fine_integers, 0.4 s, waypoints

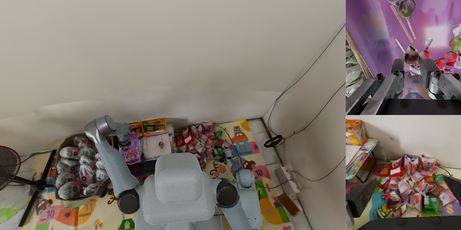R 303 -311 386, 78 26 -57, 32 -95 0, 101. L 394 366 257, -16 16 -97, -8 -99 -15, 21. Camera -86 18 1635, 48 -3 -88, -8 -100 -1
30263,-31134,38553,-26233,-4325,-13756,10140,39427,36571,25664,-29733,954,2462,2112

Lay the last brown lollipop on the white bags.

30264,-31134,38553,-26233,-4325,-13756,10140,41066,32295,33338,-29714,1366,2160,0
